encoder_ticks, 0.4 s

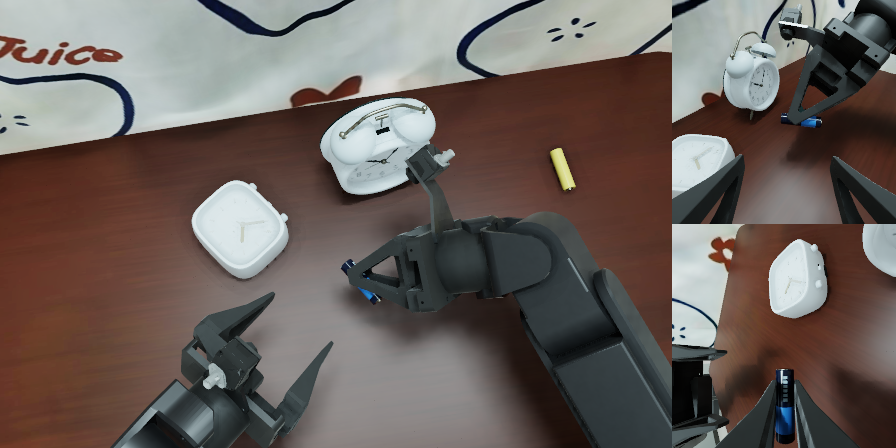R joints -31 9 25 -75 -70 -2 71, 497 1 93, 12 83 -55, 33 -56 -76, 13. L joints 10 -16 -13 97 26 -32 -33, 450 72 116, 64 -70 -31, -74 -67 0, 67. Camera 352 48 739, 29 -4 -96, -13 -99 0
1699,2154,2332,1195,1247,2028,2856,13,2162,1871,1896,3153,2342,1683,1670,67

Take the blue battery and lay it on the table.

1693,2140,2332,1221,1208,2050,2861,0,2191,1866,1878,3111,2354,1645,1685,66
